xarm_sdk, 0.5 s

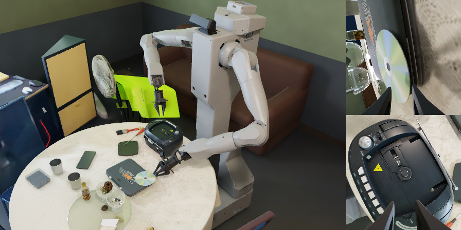R 360 -106 224, 17 49 -86, 95 -32 1, 25. L 581 188 47, 84 -20 -51, -50 11 -86, 25. Camera 1220 1334 1364, -46 -69 -56, -83 55 0
right.set_servo_cartesian([360.0, -105.6, 224.2, 179.4, -31.2, 71.5])
right.set_gripper_position(233)
left.set_servo_cartesian([581.4, 188.4, 46.9, -120.9, -0.2, -103.1])
left.set_gripper_position(233)

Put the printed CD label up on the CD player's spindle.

right.set_servo_cartesian([360.1, -105.6, 224.3, 179.4, -31.2, 71.5])
right.set_gripper_position(225)
left.set_servo_cartesian([593.5, 185.2, 40.7, -120.7, -0.4, -103.4])
left.set_gripper_position(228)
